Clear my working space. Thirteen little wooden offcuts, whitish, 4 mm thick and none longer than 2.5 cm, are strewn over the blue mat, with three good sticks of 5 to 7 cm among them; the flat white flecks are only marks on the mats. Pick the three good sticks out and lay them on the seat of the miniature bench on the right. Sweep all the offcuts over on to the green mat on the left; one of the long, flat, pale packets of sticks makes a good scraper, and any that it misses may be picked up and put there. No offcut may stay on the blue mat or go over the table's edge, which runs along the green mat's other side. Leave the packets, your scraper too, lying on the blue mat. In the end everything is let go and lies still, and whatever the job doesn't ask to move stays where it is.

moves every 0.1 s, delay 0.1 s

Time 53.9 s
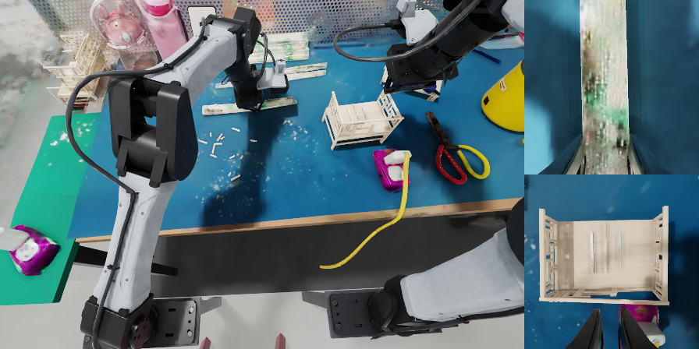C565 R559589344495594532599500515013 L492632370524595519518515403028

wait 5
L501491502502500498490
L502483503504500498490
L504474497501498497490
L507466489498497497490
L509462482495484496490
L511462475494472496490
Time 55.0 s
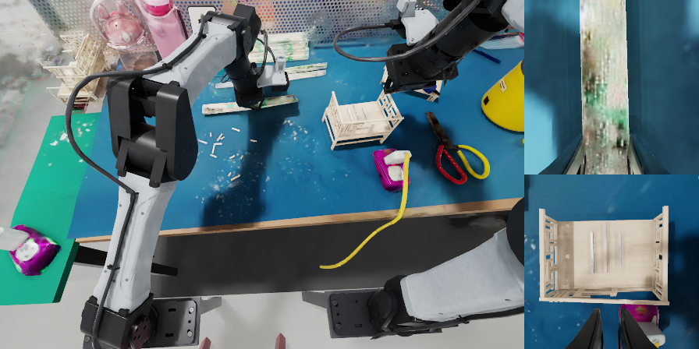C565 R559589344495594532599500515013 L493628369525595519522514403028

L513470468492460495490
L511480468492453496490
L509489475493448495490
L506494481494445495490
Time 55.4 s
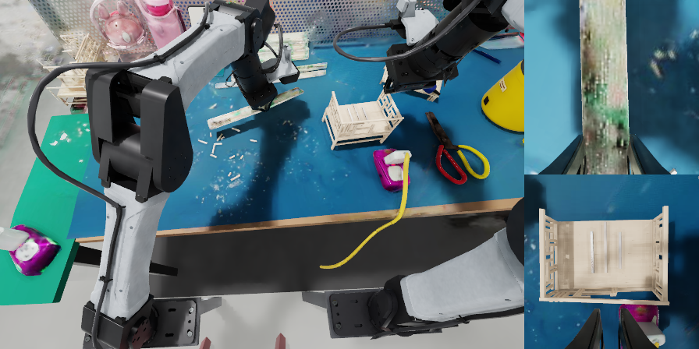C565 R559589344495594532599500515013 L498621358521596519556504417028

L504496483496444494490
L503494483497443493490
L505493481499443492490
L506492482501443492490
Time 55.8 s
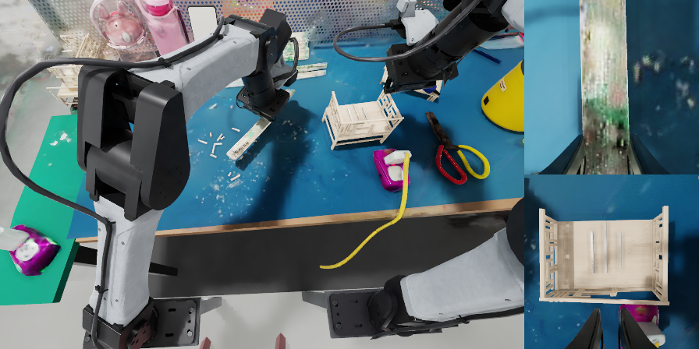C565 R559589344495594532599500515013 L501622351515597521589496455028

L506497481502446491490
L506503481503449491490
L503512486504463494490
L501517492505476497490
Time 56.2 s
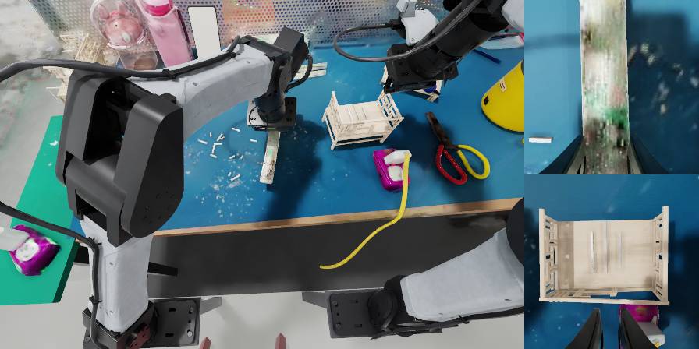C565 R559589344495594532599500515013 L505625342510596525599490498028

L498515499504486499490
L496511502503491501490
L495507504503494502490
L494510502502496503490
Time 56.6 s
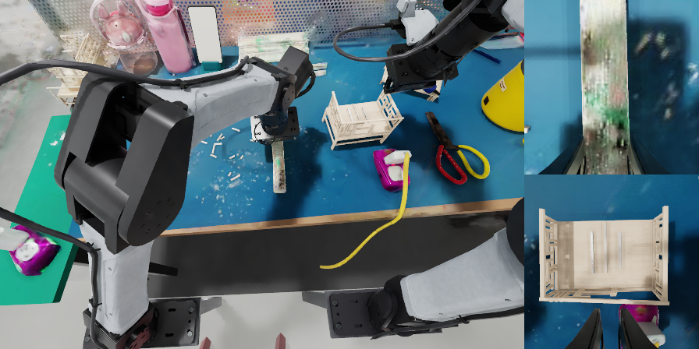C565 R559589344495594532599500515013 L506629342510596527599487508028

L493513500500497504490
L492515498499498505490
L491517497499498505490
L491518497498498506490
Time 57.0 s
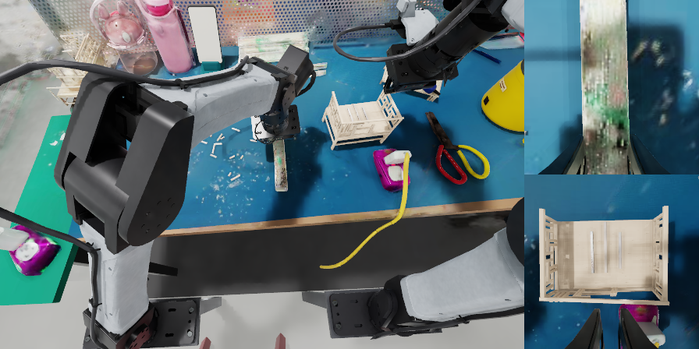C565 R559589344495594532599500515013 L506628342511595528599487508028

L491518496498498506490
L491518496498498506490
L491516497499498505490
L491515497499498505490
L491515497499498505490
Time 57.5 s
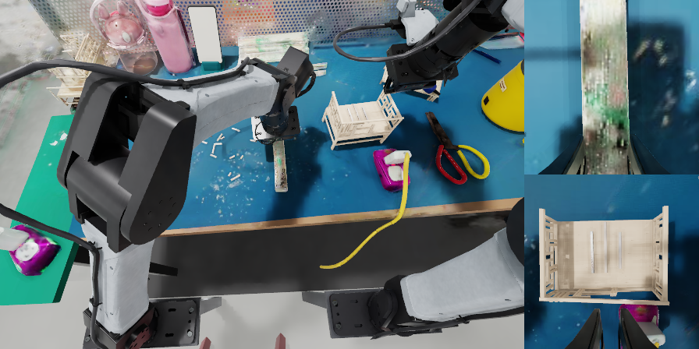C565 R559589344495594532599500515013 L506630342510596527599487509028

L492514496499498505490
L494510497499499504490
L497505499
L498503498
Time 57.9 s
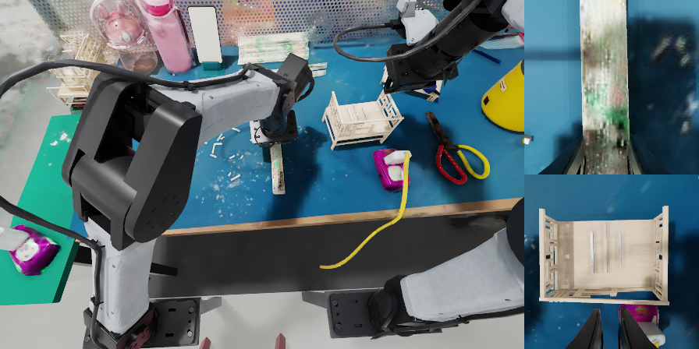C565 R559589344495594532599500515013 L504632342506596527599491510028

L499503498
L499502497
L499502497
L499502498
L499502498
L499502498
L499502498
L499502498
L500502498
L500502498
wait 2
L495501500
L491502500
L483502500
L478501499
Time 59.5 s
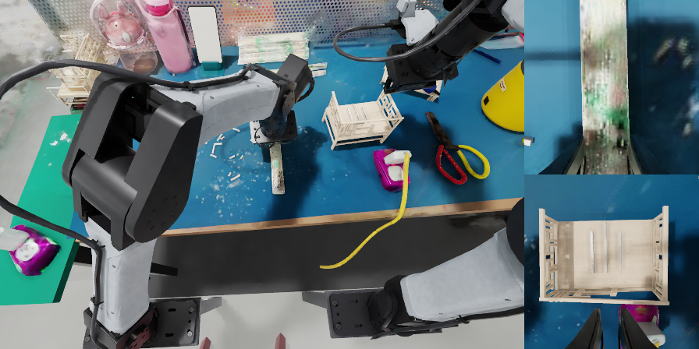C565 R559590344495594532599500515013 L504632342506596528599490510028

L468500500
L458499501499500503490
L451499502498500504490
L449499502498500504490
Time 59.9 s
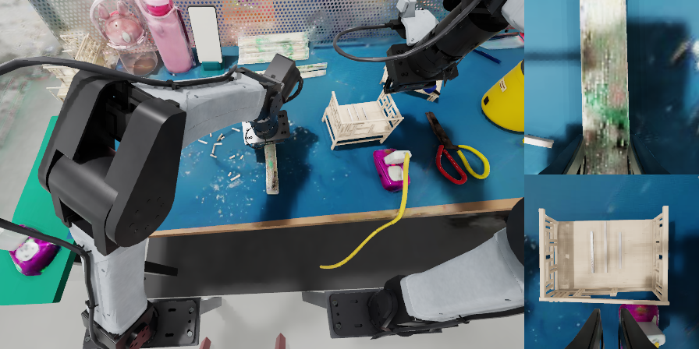C565 R559590344495594532599500515013 L498632342509595528599487510028

L451498503499501504490
L453498502499501504490
L454498502500501504490
L454498502500501504490
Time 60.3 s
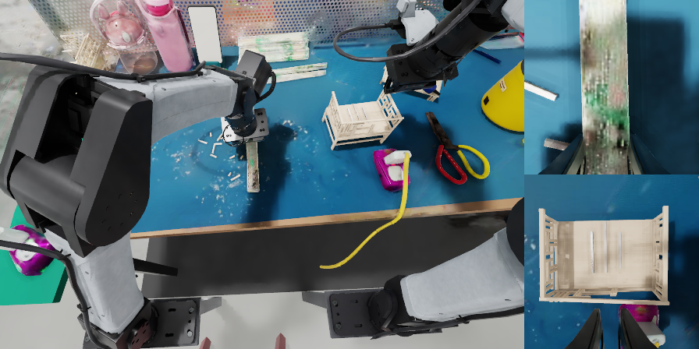C565 R559590344495594532599500515013 L487632343509596527599487510028

L453498501500501504490
L453497502500501504490
L453497502500501504490
L453497502500501504490
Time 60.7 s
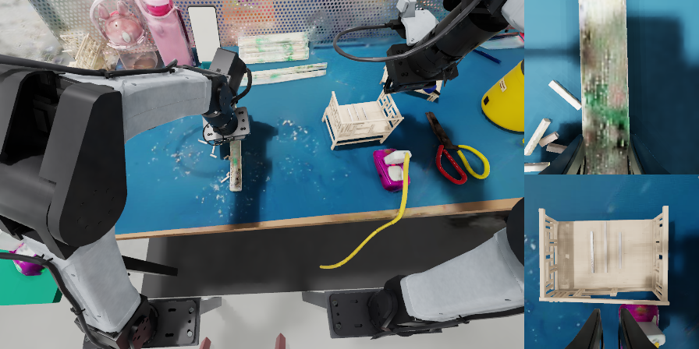C565 R559590344495594532599500515013 L477632344509596527599487511028

L453497501500501504490
L453498501500501504490
L454497501501501504490
L454497501501502504490
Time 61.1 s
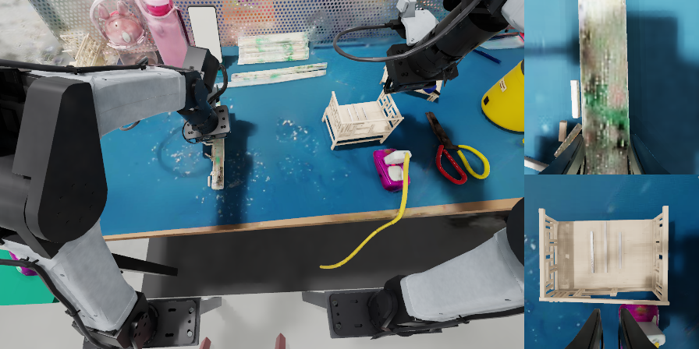C565 R559590344495594532599500515013 L465632345510596527599487511028

L454497500500501504490
L454496501500501504490
L454497500500502504490
L455497500500503504490
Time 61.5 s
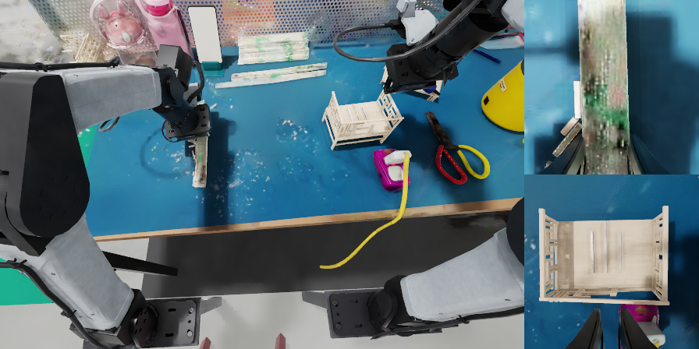C565 R559590344495594532599500515013 L454633346509596527599487511028

L455497499501503504490
L455497499501504504490
L456498498501504503490
L456498498501504503490
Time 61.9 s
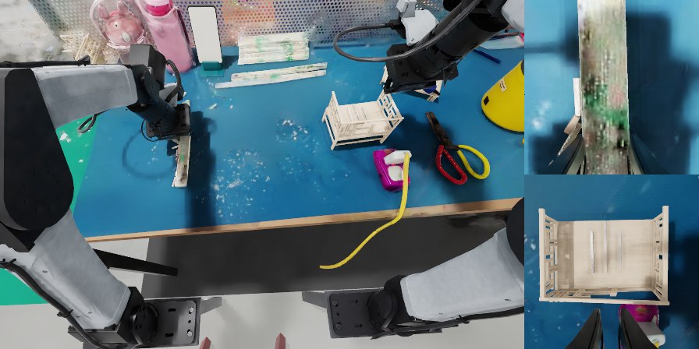C565 R559590344495594532599500515013 L443633346510596527599487510028

L457498497500505503490
L457498497500505504490
L458497496500505504490
L457498496501505504490
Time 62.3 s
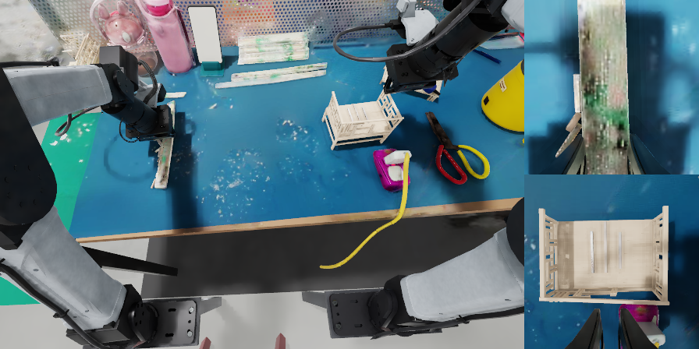C565 R559590344495594532599500515013 L432633345511596526599487507028

L458497496501505503490
L457496496501505503490
L458496496500505503490
L459495496500505503490
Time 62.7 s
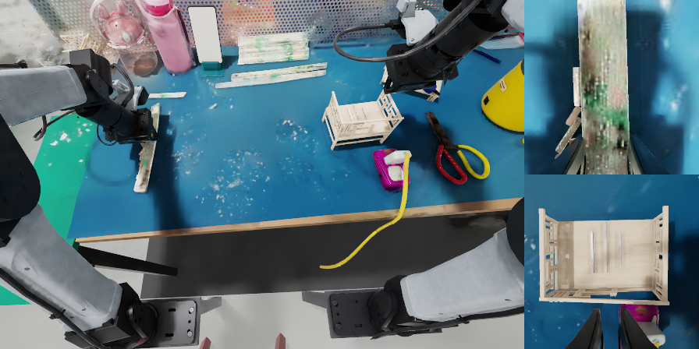C565 R559590344495594532599500515013 L421632342511596525599487505028

L460494495500506502490
L461495494500505502490
L470494496500505502490
L474494496500504502490
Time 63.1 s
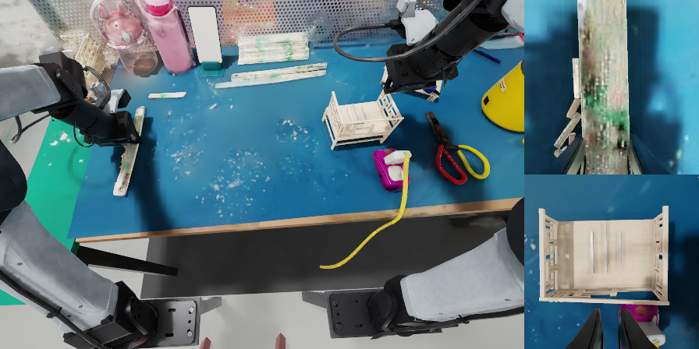C565 R559590344495594532599500515013 L411632340512596523599487503028

L477495497500504502490
L476495496500503502490
L476496495
L481496497
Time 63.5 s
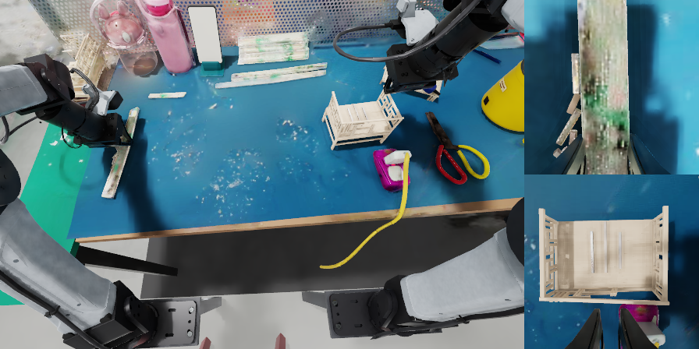C565 R559590344495594532599500515013 L407632339513597523599486500028

L483496497
L484496498
L482496497500501502490
L480496496
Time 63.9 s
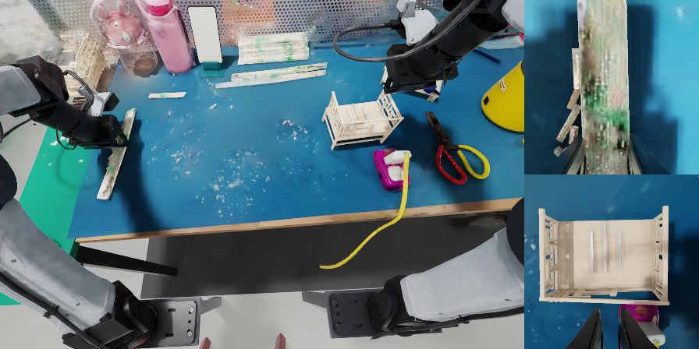C565 R559590344495594532599500515013 L406632338514596523599486499028

L478497495
L480497495499501503490
L482498495499502503490
L484498495499502504490
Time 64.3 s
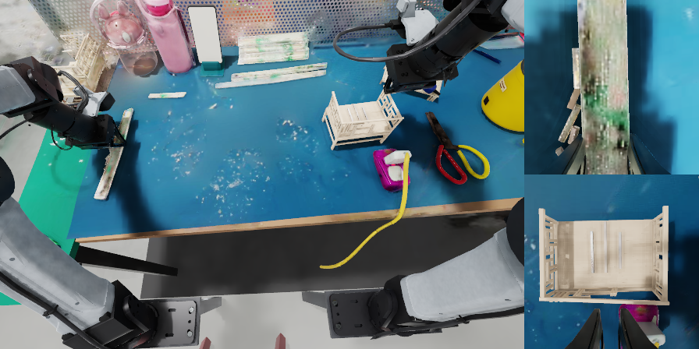C565 R559590344495594532599500515013 L404632338515596523599484499028

L485498495499501504490
L500500500500500500490
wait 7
L497498500
L495497499
L493496499499500500490
L490496499
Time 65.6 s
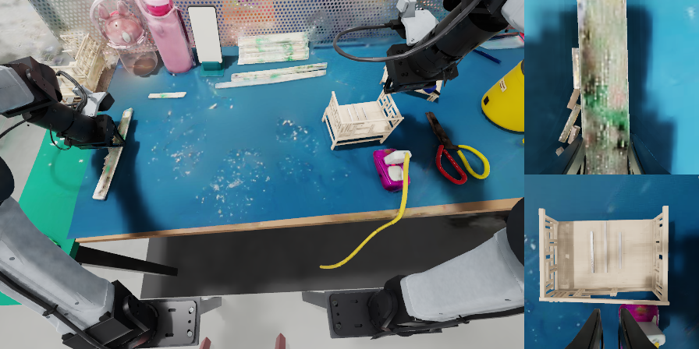C565 R559590344495594532599500515013 L404632338516596523599484498028

L488496499498500500490
L489496499
L489496498
L489496497498499501490
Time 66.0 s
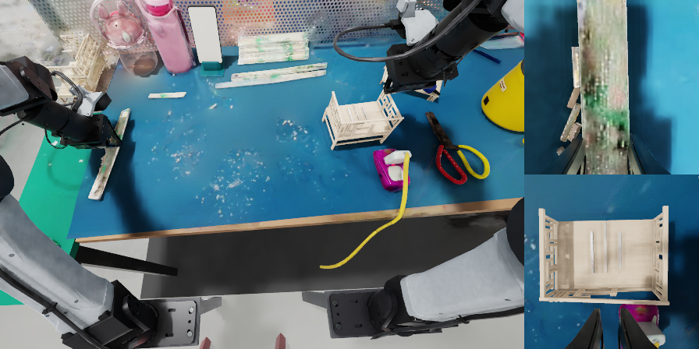C565 R559590344495594532599500515013 L402632338517596522599484497028

L489496497
L489496496
L489496495
L490496496
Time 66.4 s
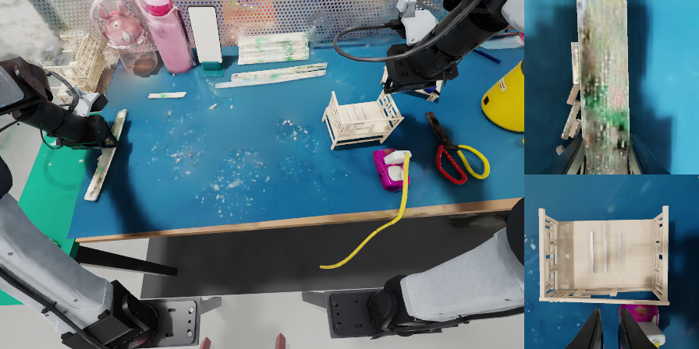C565 R559590344495594532599500515013 L399632337516597520599484498028

L489496496
L489496496
L490496497
L489496496
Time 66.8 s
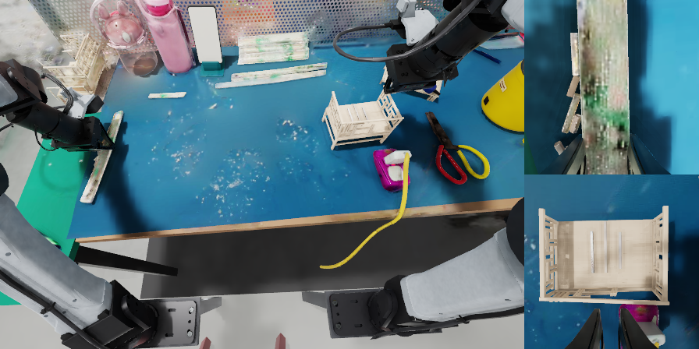C565 R559590344495594532599500515013 L398632336516597520599484499028

L489496496
L490496497
L489496497499500501490
L489496497
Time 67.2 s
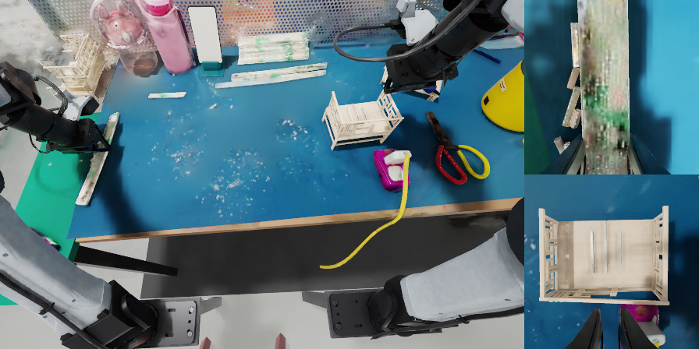C565 R559590344495595532599500515013 L395632335516597520599484499028

L490496497
L489496496
L489496496
L488496496
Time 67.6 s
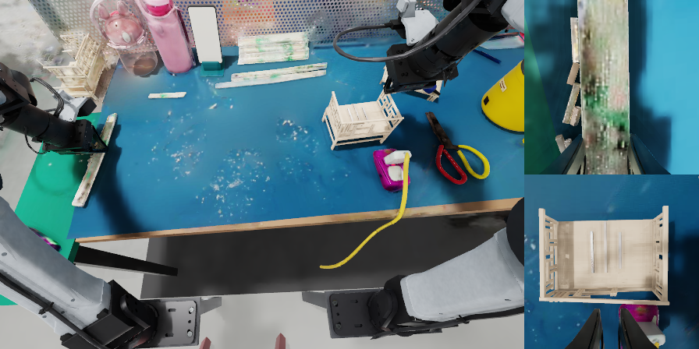C565 R559590344495595532599500515013 L394632334517597519599483498028

L488496496
L488497496
L488497497
L486497496
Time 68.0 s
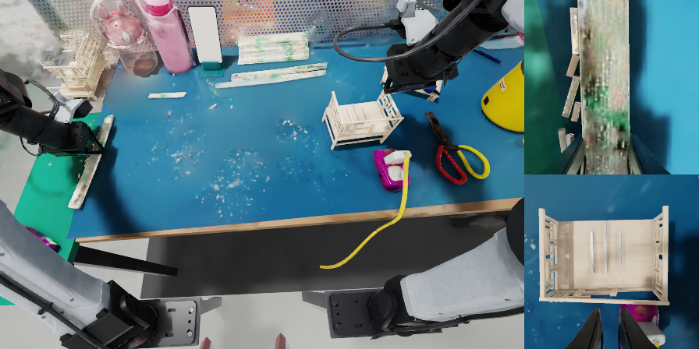C565 R559590344495595532599500515013 L392632332517597519599483499028

L485497496499499501490
L486498497
L484498496
L481498494500499503490
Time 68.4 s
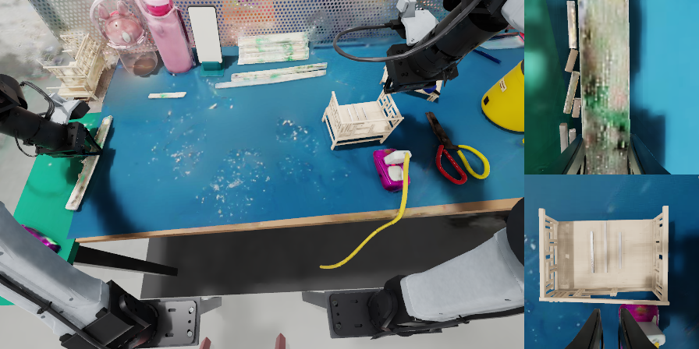C565 R559590344495595532599500515013 L391632332520596518598480498028

L480498494500499504490
L478499494499498504490
L478499494499498504490
L484498497500499504490
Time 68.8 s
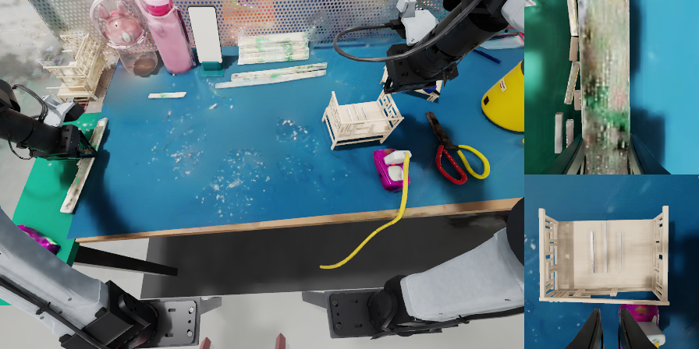C565 R559590344495595532599500515013 L387632330519597518598481499028

L486498498
L485498498
L484498498
L484498499
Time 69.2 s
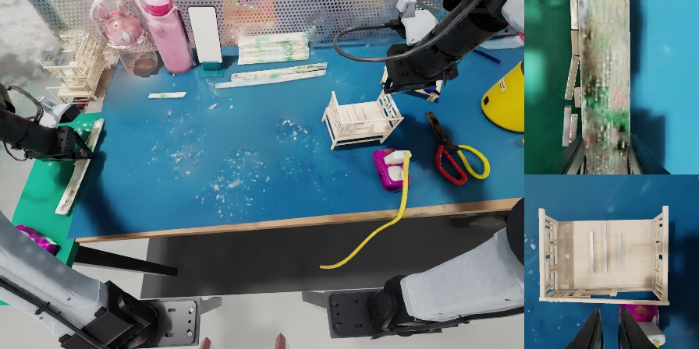C565 R559590344495595532599500515013 L386632329518597518598482499028

L484498500500500502490
L487498502
L486498501
L486498501
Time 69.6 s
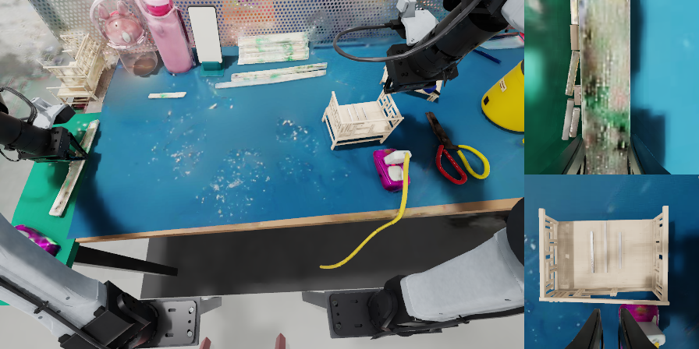C565 R559590344495595532599500515013 L383632329518597517598482499028

L487498501
L486498501
L486498501
L487498502
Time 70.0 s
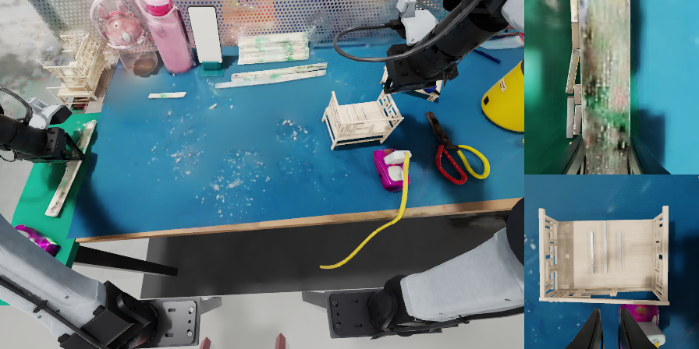C565 R559590344495595532599500515013 L381632328518597517598482499028

L486498502500499502490
L485498502
L486498502
L489498501
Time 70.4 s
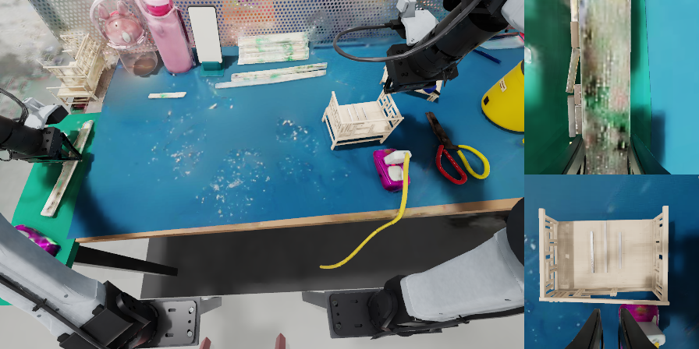C565 R559590344495595532599500515013 L378632328518597516598482498028

L492498501
L493498502
L493498502
L493498502
L494498502
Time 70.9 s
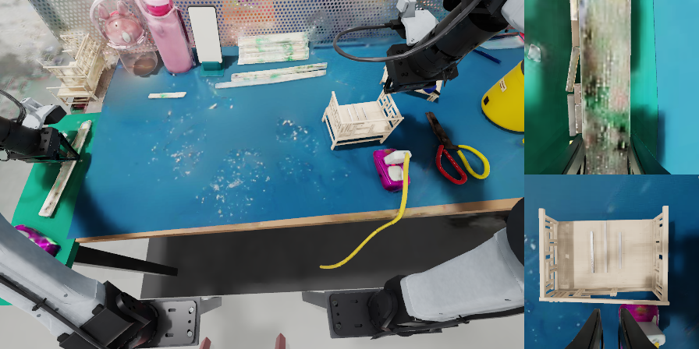C565 R559590344495595532599500515013 L377632328518597516598482498028

L495498502
L497498502
L498498502
L499499502
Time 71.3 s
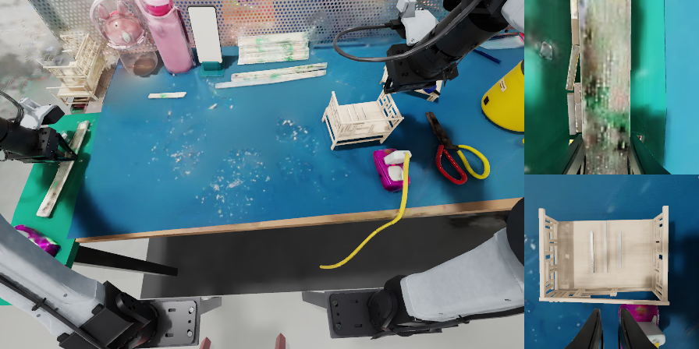C565 R559590344495595532599500515013 L376632328517597516599483499028

L499499502
L500499502
L500498502
L500499502
L500499502
L500499502
L501499502
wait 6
L509492501
L517486502
L528485502500500504490
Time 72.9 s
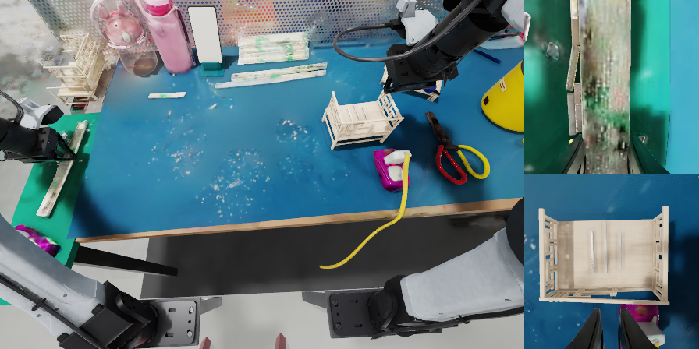C565 R559590344495595532599500515013 L376632328516597516599484501028

L539484501501500508490
L547484502501501513490
L543484505503501517490
L534485507504499518490
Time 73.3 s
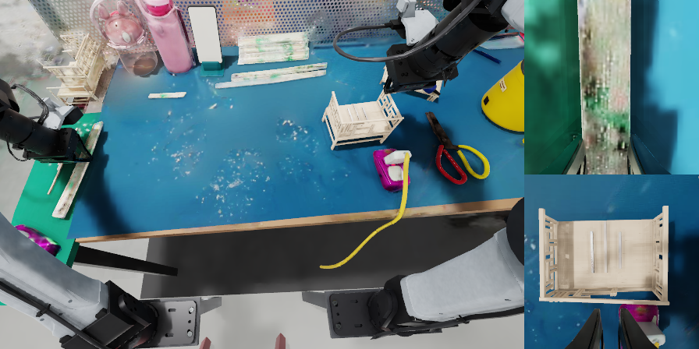C565 R559590344495595532599500515013 L391632327508599513600492498028

L525485507505497517490
L517486507505496515490
L513488506505497511490
L511489505504497507490
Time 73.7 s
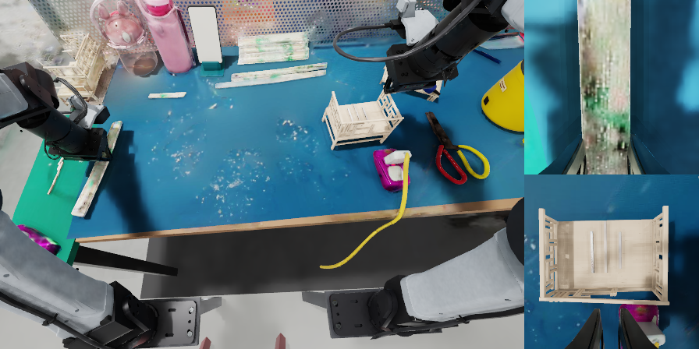C565 R559590344495595532599500515013 L400632328495599513600505497028

L510490503504498505490
L510490502504498503490
L511491501503499502490
L509490501503500502490
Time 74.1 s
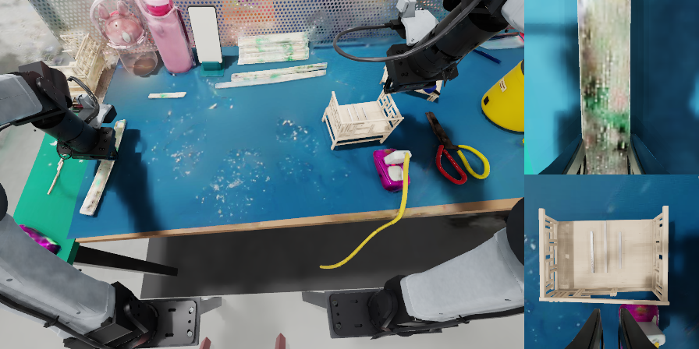C565 R559590344495595532599500515013 L402632329492599514600508499028

L508492500
L508495499
L509497499
L508496499
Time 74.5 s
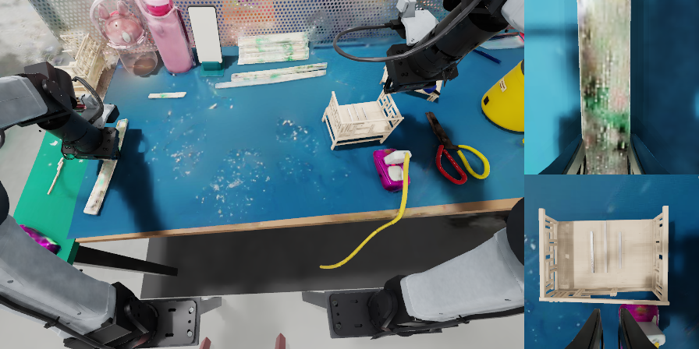C565 R559590344495595532599500515013 L403633330491598516600509500028

L507495498
L506494497500501500522
L506494496500501500522
L506494496500501500520
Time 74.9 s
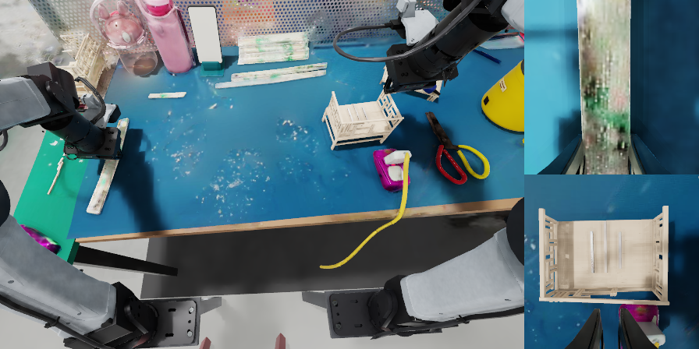C565 R559590344495595532599500515013 L403633330490598516599510500048

L506495496
L504495498
L501495500
L500497500
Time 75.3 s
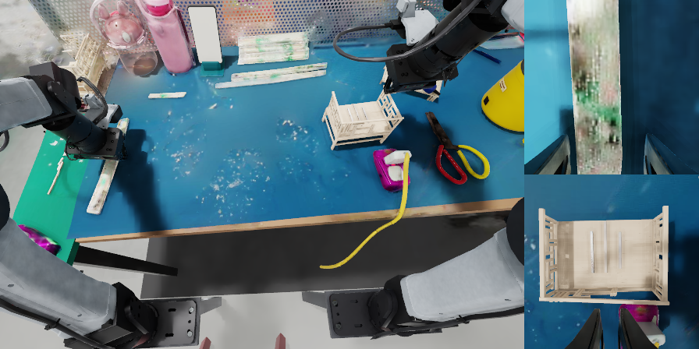C565 R559590344495595532599500515013 L404632329490598517599510499049

hold
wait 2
L500491500
L500483501
L500465499502499499500
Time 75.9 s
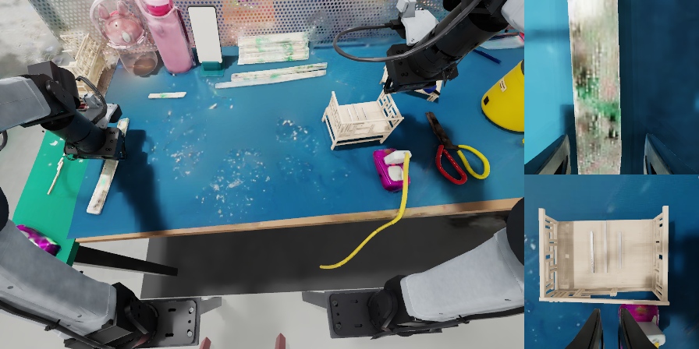C565 R559590344495595532599500515013 L405631328490598516599510499049

L499449500505498499500
L499437493510496497500
L500434485513494494500
L500439477513493492500
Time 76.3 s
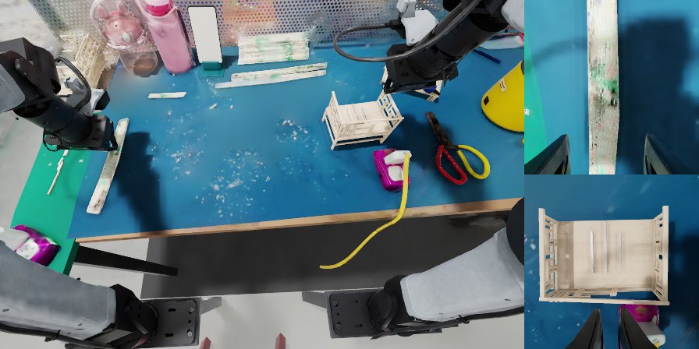C565 R559590344495595532599500515013 L405616328490597522600510501049

L500446475512493492500
L503462481508496492500
L505474486504498493500
L503488494501499495500
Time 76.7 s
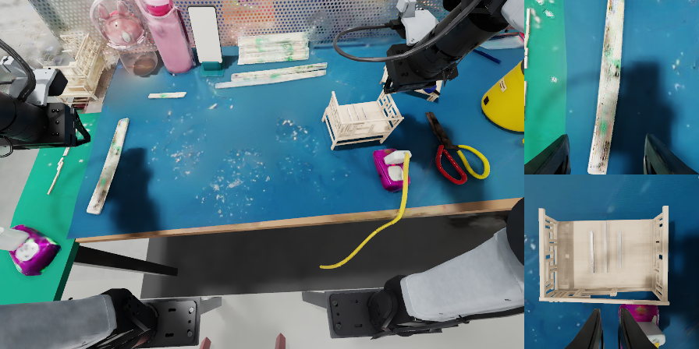C565 R559590344495595532599500515013 L405598319494594534600503509049

L501494500501500497500
L499495503
L497495504
L497495505
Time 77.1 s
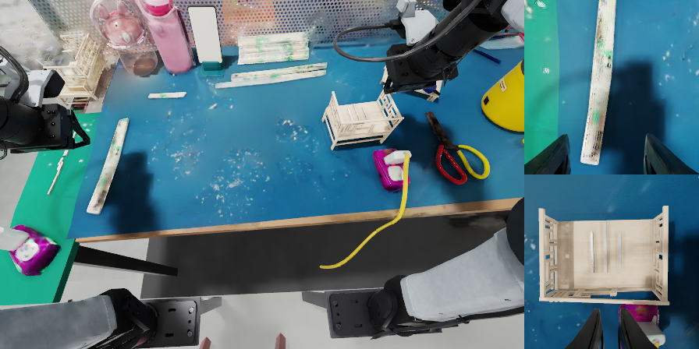C565 R559590344495595532599500515013 L406597318496594533600501509049

L496494505
L496495505
L497496504
L498499503
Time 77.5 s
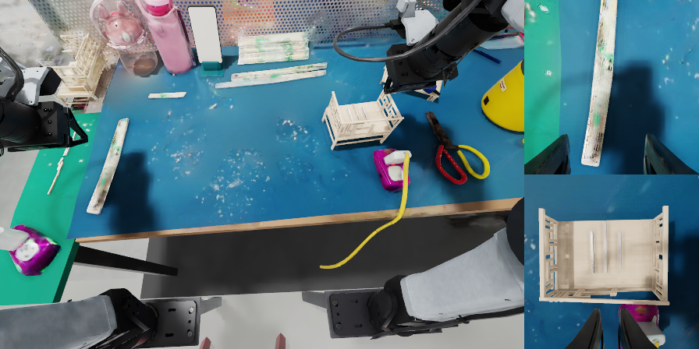C565 R559590344495595532599500515013 L406596319496594535600500510049

L499500502
hold
hold
hold
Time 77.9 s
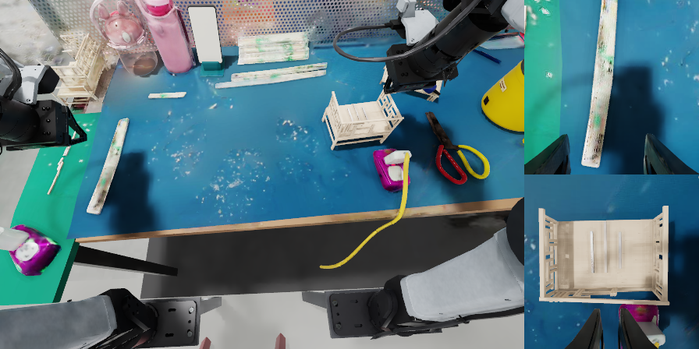C565 R559590344495595532599500515013 L406596319496593535600500510049

hold
hold
hold
hold
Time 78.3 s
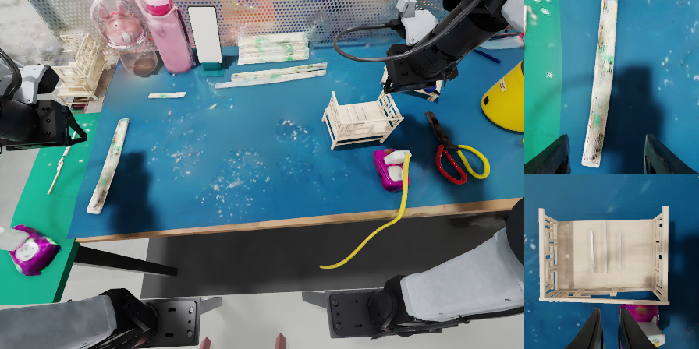C565 R559590344495595532599500515013 L406596319496593535600500510049

hold
hold
hold
hold
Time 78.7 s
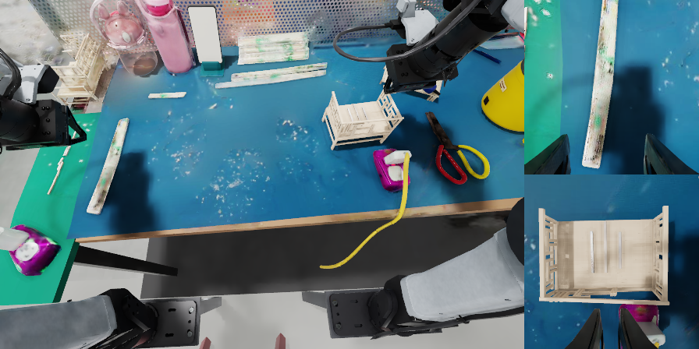C565 R559590344495595532599500515013 L405596319496593536600500510049

done
